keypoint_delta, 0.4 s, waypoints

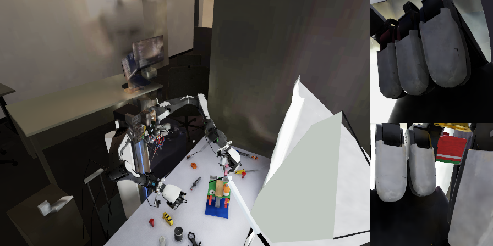R -37 1036 815, 50 75 44, -80 20 56, 15, tips 34 94 73, 35 53 77, 22 77 10, 38 76 -3, 52 74 -17. L 253 952 965, -32 61 -73, 94 27 -18, 14, tips 33 -88 72, 34 -47 74, 21 -71 12, 36 -70 -1, 51 -70 -13. Camera 1092, 0 53 85, 100 0 0

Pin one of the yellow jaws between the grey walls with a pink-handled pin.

R549425527483517484503521452t500500500 L500500500487496503514504497t500500500i500500500
